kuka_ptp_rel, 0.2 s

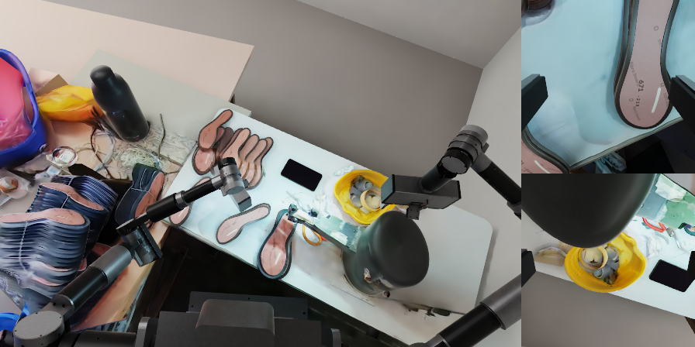R joints -158 -38 2 103 -72 106 -123, 391 -395 426, 1 0 -100, 4 100 0, 82. L joints -129 -99 149 -88 -32 111 -15, 482 62 150, 2 -4 -100, -80 -60 1, 64. Camera 67 -25 1356, 39 1 -92, 6 -100 2

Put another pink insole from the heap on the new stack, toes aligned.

L: PTP_REL {A1 -0.05, A2 -2.60, A3 1.87, A4 0.56, A5 0.48, A6 -1.38, A7 0.58}
L: GRIP(64.1)
